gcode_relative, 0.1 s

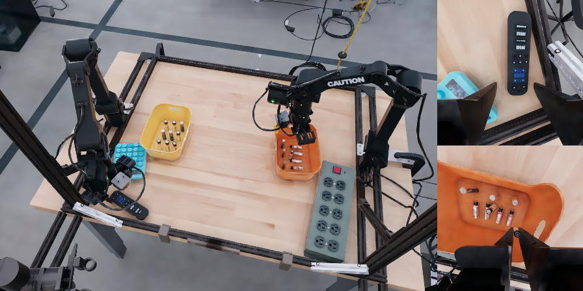R 43 -200 76, 3 -8 -100, 94 35 0, 9. L -285 335 35, -14 -13 -98, -94 34 9, 64. Camera -666 -84 993, 54 12 -83, 22 -98 0

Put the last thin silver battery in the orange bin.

T1 G91 G1 X-0.1 Y0.2 Z-8.7 A0.0 B0.0 C0.0 S0.0
T2 G91 G1 X0.2 Y0.4 Z-3.0 A0.0 B0.0 C0.0 S59.9
